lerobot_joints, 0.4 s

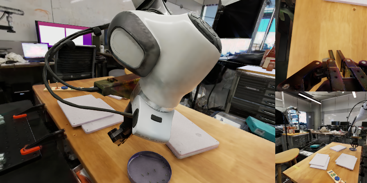R joints -29 26 -20 -128 34 123 12, 326 -278 57, -1 50 -86, 100 5 2, 7. Camera 107 -541 333, 67 66 -34, 72 -69 8
{"j1.pos": -29.3, "j2.pos": 25.8, "j3.pos": -19.9, "j4.pos": -128.0, "j5.pos": 34.1, "j6.pos": 122.9, "j7.pos": 11.7, "grip.pos": 9}

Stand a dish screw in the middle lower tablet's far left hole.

{"j1.pos": -21.0, "j2.pos": 24.4, "j3.pos": -25.2, "j4.pos": -134.4, "j5.pos": 29.6, "j6.pos": 151.1, "j7.pos": 24.7, "grip.pos": 9}
